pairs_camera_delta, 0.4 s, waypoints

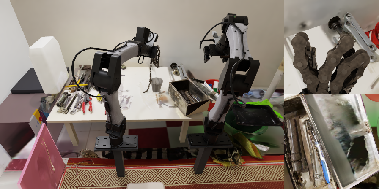R 374 -176 918, 0 42 91, 100 -1 0, 94. L 66 -245 1024, 43 -12 90, 88 27 -39, 22. Camera 730, 0 -78 -62

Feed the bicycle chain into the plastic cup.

R: position x=+0 y=+0 z=+0 | L: position x=+18 y=-33 z=-15 rotation rx=+4.8 ry=+1.0 rz=-1.4 grip=-22
